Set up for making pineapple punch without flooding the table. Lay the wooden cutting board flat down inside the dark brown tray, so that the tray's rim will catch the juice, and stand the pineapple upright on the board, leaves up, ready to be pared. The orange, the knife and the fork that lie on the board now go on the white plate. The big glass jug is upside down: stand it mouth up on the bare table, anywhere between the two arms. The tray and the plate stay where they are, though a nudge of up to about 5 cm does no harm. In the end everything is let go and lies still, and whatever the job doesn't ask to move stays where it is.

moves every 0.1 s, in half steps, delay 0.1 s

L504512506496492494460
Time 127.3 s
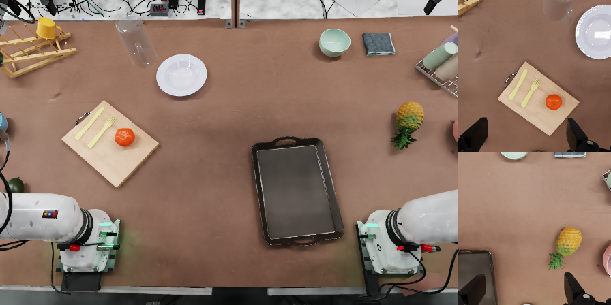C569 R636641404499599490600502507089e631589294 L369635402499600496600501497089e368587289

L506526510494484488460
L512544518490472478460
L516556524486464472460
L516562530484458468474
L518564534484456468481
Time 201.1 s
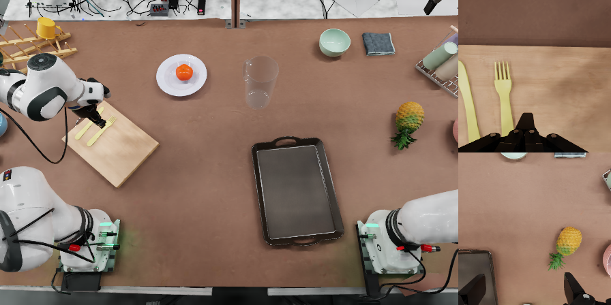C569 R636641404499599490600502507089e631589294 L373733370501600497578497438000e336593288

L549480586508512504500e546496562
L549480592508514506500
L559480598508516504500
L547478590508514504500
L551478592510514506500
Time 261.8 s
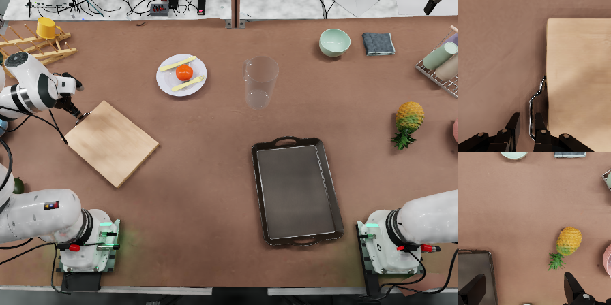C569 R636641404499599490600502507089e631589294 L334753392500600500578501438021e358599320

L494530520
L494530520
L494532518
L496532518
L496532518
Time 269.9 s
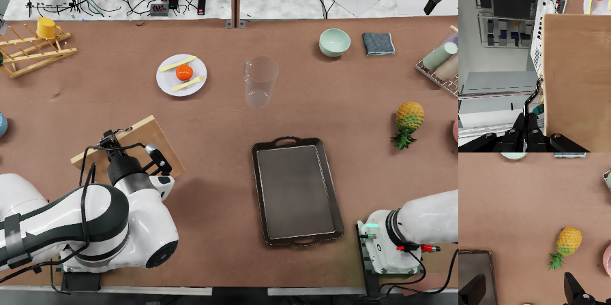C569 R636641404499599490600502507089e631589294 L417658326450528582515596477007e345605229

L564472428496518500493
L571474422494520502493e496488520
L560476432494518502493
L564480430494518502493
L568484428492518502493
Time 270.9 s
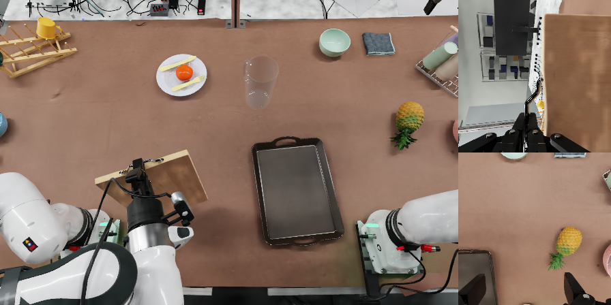C569 R636641404499599490600502507089e631589294 L439655306471529591510596473007e346604230

L566486432492518500493
L568486432492518500493
L572486432492518500493
L582486427492520500493
L572486440492518500493
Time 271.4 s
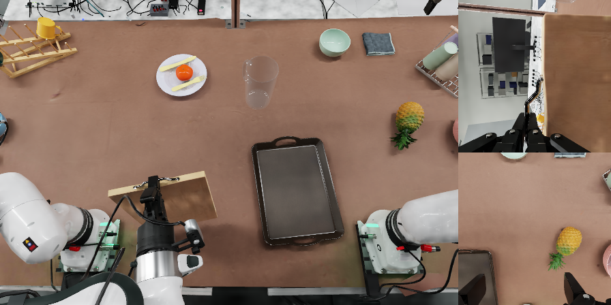C569 R636641404499599490600502507089e631589294 L450656295481530594506595471007e348603231

L576484437492518498493
L574482439492518498493
L574480439494518498493
L566480448494516500493
L558482456496514500493
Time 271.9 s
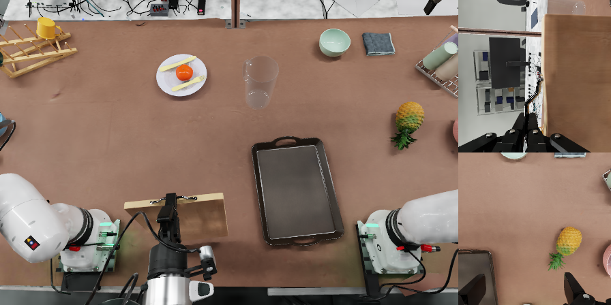C569 R636641404499599490600502507089e631589294 L461657285491532594503595468007e353601231

L552486464496514500493
L546486468498512500493
L542484472498512498493
L538482474500510498493
L534478480500508498493
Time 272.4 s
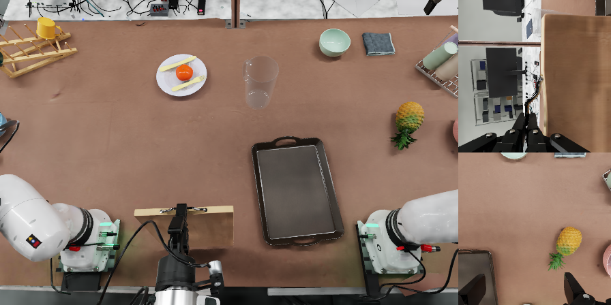C569 R636641404499599490600502507089e631589294 L466659280496534594500594466007e356601231

L528480484500506496493
L524484486500506496493
L522488488
L520490488
L520486490
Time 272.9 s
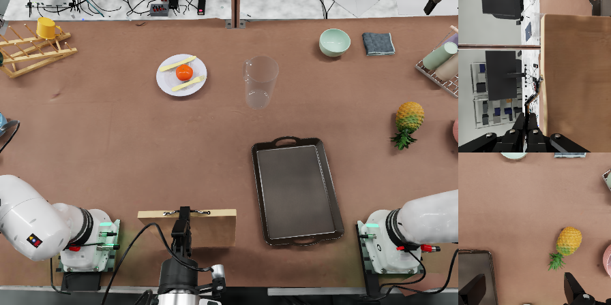C569 R636641404499599490600502507089e631589294 L468661279498534594499594466006e357601231

L518482492
L518480494
L518478494
L516478492
L514480492
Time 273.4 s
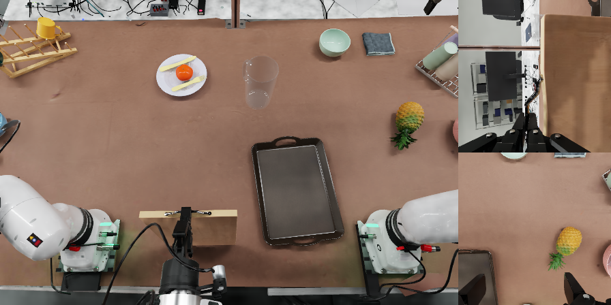C569 R636641404499599490600502507089e631589294 L468661279498534594499594466006e357600231

L510484492
L504488494
L498494496
L494498498
L492498500
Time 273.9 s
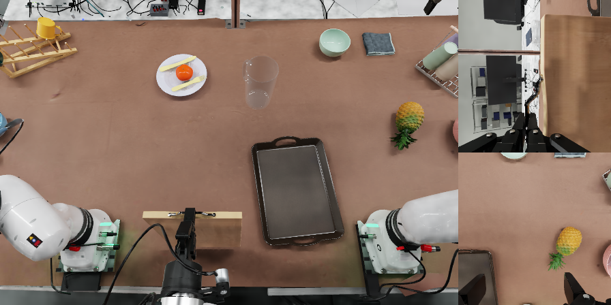C569 R636641404499599490600502507089e631589294 L471659278501535594500594465006e358599233

L492498500
L494498502
L496498502
hold
hold
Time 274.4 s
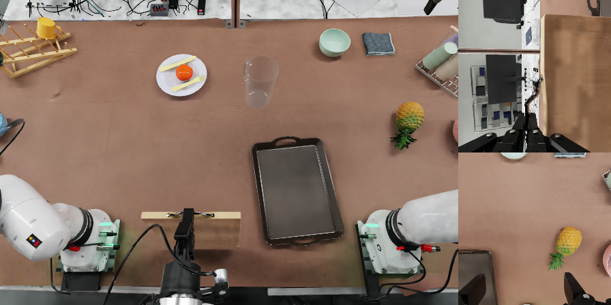C569 R636641404499599490600502507089e631589294 L470659278500535594500594465006e358599233

hold
L500512516
L500524530
L500544530
L502560526
L506566518
L510566510
L510556506
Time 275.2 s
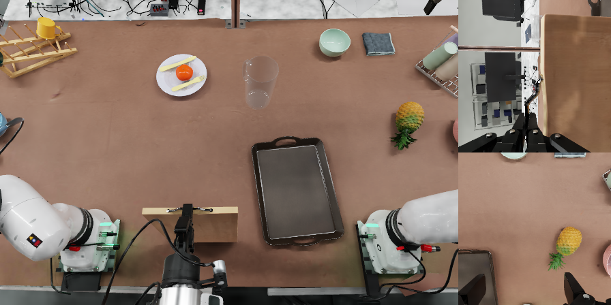C569 R636641404499599490600502507089e631589294 L469665281499534594500594466006e359599233

L512548504
L510542510496502500493
L510538516492500500493
L508536538480500500493
L506536560470500500493
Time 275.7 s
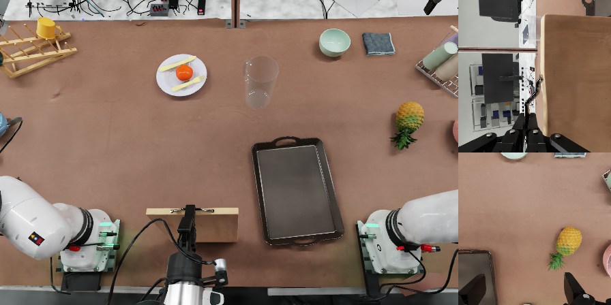C569 R636641404499599490600502507089e631589294 L469671282500535594500594465006e361598233

L505540580464500500493
L499544590460502502494
L497548588462502504493
L497550584464504502493
L499550580464504502494
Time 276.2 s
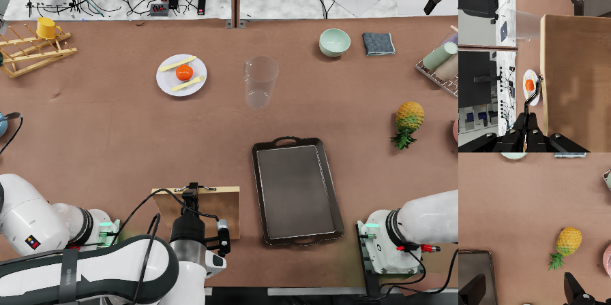C569 R636641404499599490600502507089e631589294 L470675299498552586501586448006e360594241

L501550578464504500493
L500542552472504500493
L500546550472502500493
L502550550470504498493
L502558560466504498494
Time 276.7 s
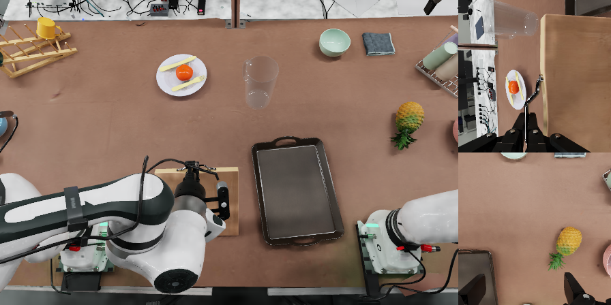C569 R636641404499599490600502507089e631589294 L470681314498565576501576435006e361592247

L502550548472502498494
L502558550470502498494
L506562550468502498494
L506570558466502498494
L506560544470502498494
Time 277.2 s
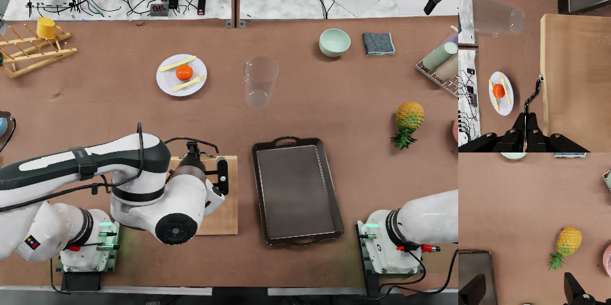C569 R636641404499599490600502507089e631589294 L469688326498575566500566425006e365589253

L506566544470502498494
L508568544468502496493
L510574548466502496494
L510562536470502496493
L512568536468502496493
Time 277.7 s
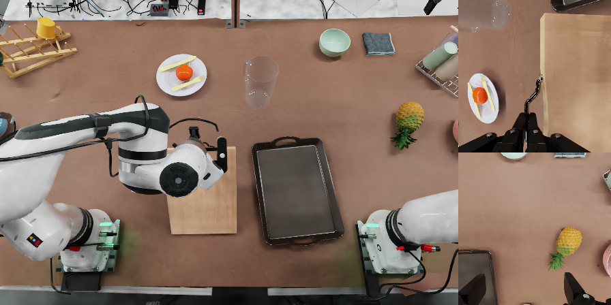C569 R636641404499599490600502507089e631589294 L468699338498584554500554416007e372587263

L516570536466500496493
L520576540464500494493
L522562528470500494493
L524568530468500492493
L526572530466500492493
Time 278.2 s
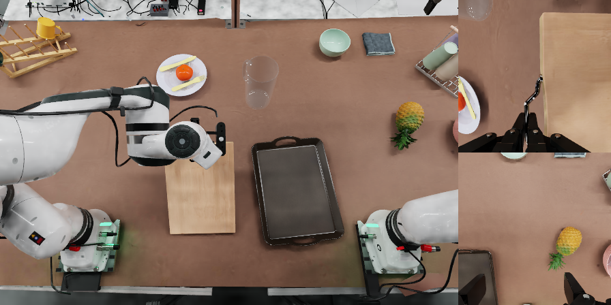C569 R636641404499599490600502507089e631589294 L467711347496591540499540409007e379587276

L526578534464500492493
L526562524470500492493
L528566526470500490493
L530570526468500490493
L530576530466500490493
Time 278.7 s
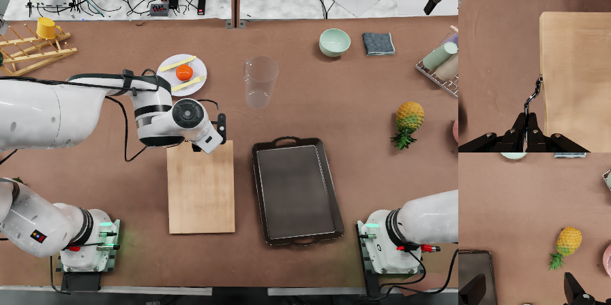C569 R636641404499599490600502507089e631589294 L466724353495597525499525403007e387589291

L530558522472498490493
L530564522472498488493
L532570522472498488493
L532560518474498488493
L532564518478496488493
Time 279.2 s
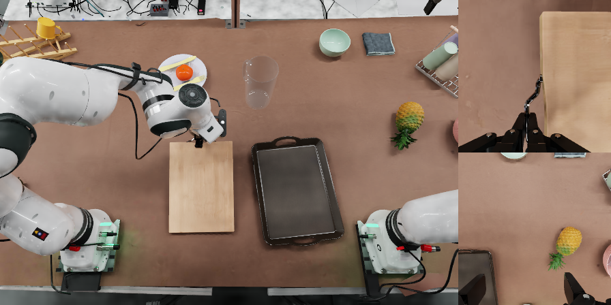C569 R636641404499599490600502507089e631589294 L466737358495599509498509400007e392595305

L532560516484496488493
L532544512488496488493
L532536510492496488493
L532528510496498486493
L532524508498498486493
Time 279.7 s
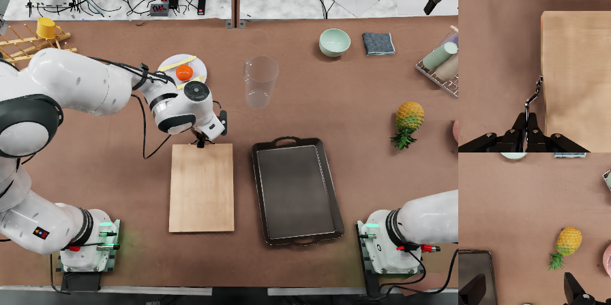C569 R636641404499599490600502507089e631589294 L466749360494600500499500400007e397602316

L532514508500498488493
L530512508500498488493
L530508506502498488493
L530508506502498488493
L530508506502498488493
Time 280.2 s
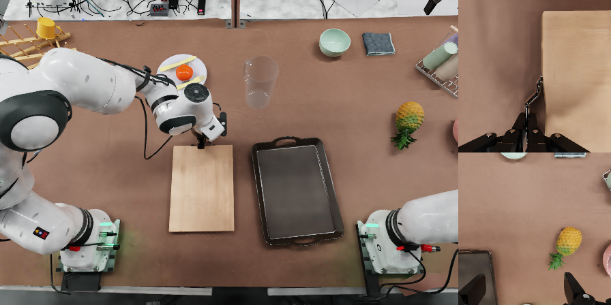C569 R636641404499599490600502507089e631589294 L466754360495600499499499400007e398604319

L530510506502498490493
L530508506502496490493
L530504506502496490493
L530498506502496490493
L530494506502496488493
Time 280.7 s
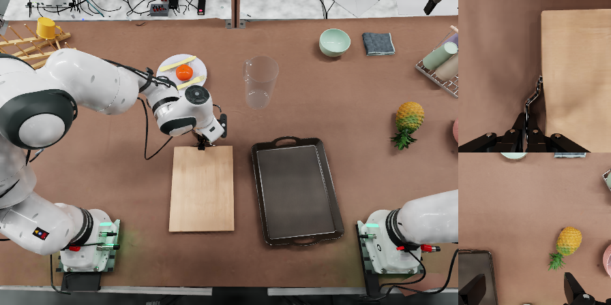C569 R636641404499599490600502507089e631589294 L466757360495600499498499400007e399606320

L530494506502496488493
L530494506502496488493
L530494506502496488493
L530494506502496488493
L530494506502496488493
L530494506502496488514
L530494506502496488505
L530494506502496488505
L528496500500494490500
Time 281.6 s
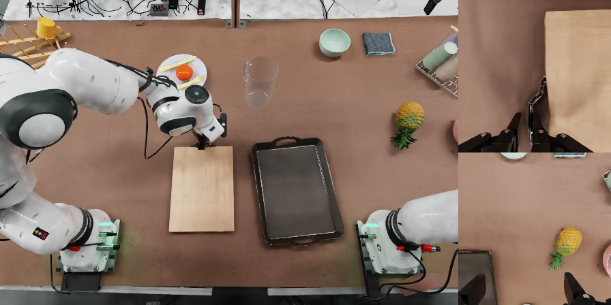C569 R636641404499599490600502507089e631589294 L466756361495600500498500400014e399606320

L524496498500494490500
L520498498500494492500
L518498496500494492500
L514498496498494494500
L508498494
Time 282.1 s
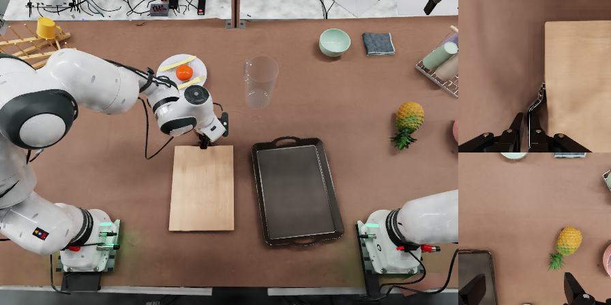C569 R636641404499599490600502507089e631589294 L469756362499600501499501400012e399606320

L502500494
L502500494
R472508490500492500460 L496470494
R446516480500486500460 L490442494
R442516478502484500460 L488438494
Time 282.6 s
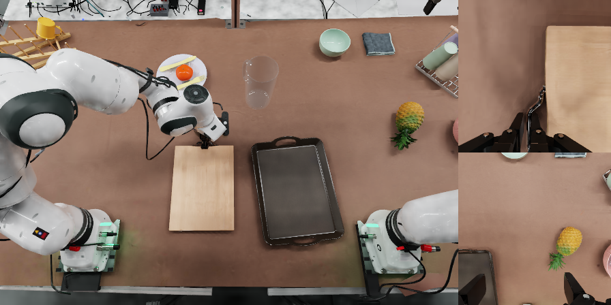C569 R635641404499599490600502508082e631588294 L470756361500600499501499400012e399606320

R430520470502480502460 L474420496
R426520463504478502461 L456414494502502508500
R420520457504476502472 L444408488502502510500
R434516460504480502481 L444422486502502510500
R432518460504478502500 L428426488502494510540
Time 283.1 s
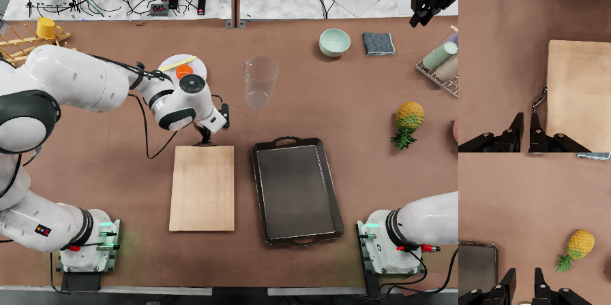C569 R621645401500599489598502520023e629588291 L471745362504600499504499400012e394601316

R430520460506478502500 L416430491500486508540
R422524459506476502500 L404428493500480508540
R434520462504480502500 L410438493500484508540
R432520460504478502500 L406440491502482510540
R430522462504478504500 L404442489500478510537
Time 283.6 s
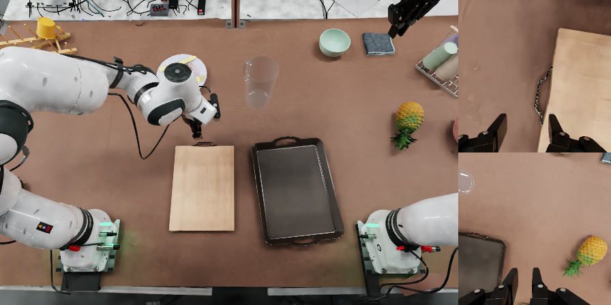C569 R608649395501599490595502532021e628587286 L463734364504600499516499401058e388594307

R422526461504476504500 L400440489500474508524
R434522464504480504500 L412448489500478508511
R432524462504480504500 L408446491502478508500
R428524462504478504500 L406446489500474508500
R420528461504476506500 L400442491500470508500
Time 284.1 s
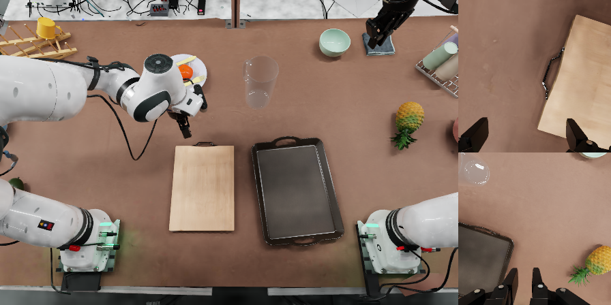C569 R595653391503600491590502544021e627587283 L452727365503600499531498405089e383590297

R434524464504480506500 L412450491500474508500
R432526464504480506500 L410446489500474508500
R430530464502480506500 L410446487500472508500
R422534463502478506500 L404442487500468508500
R436528466502482504500 L416450487500474506500
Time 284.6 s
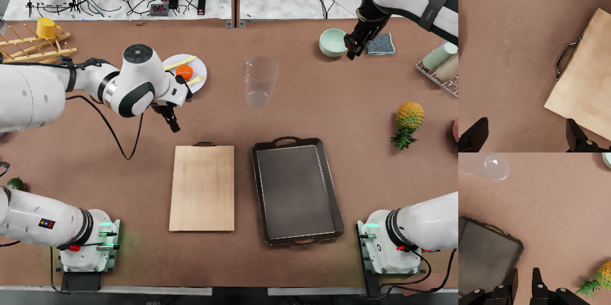C569 R581659386503600492584502555021e626586281 L441719366502600500547498412089e380587287

R434530468502480504500 L416448487500472506500
R432534470502480504500 L414446485498470506500
R424540469502478506500 L408444485498468506500
R434536474502482506500 L420450483498474504500
R432540476500482504500 L418450483498472504500
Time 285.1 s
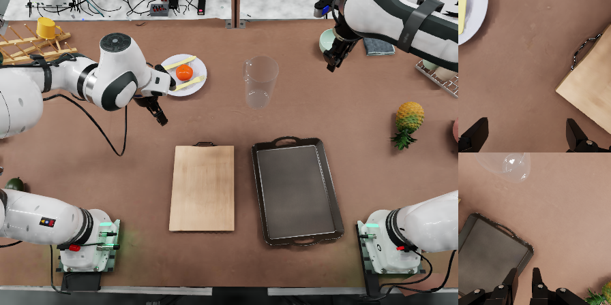C569 R568664380503600494576501564021e624587281 L429712368502600500562499422089e376586278

R428544478500482504500 L416448481498470504500
R420550479500480504500 L412444483498468504500
R432544482500482504500 L424452481498474504500
R430548482498482504500 L424450481498472504500
R428548482498480504500 L422450479498470502500
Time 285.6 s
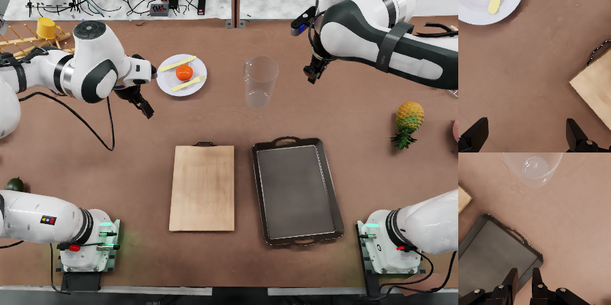C569 R556672376503600495569501572021e622587282 L418704370501600500575499434089e374586271

R420554481500480504500 L416446479498466502500
R432546484500482504500 L426454479498474502500
R432548482500482504500 L426452477498472502500
R430548482500482502500 L426452477498470502500
R424552483500480502500 L420448477498466502500
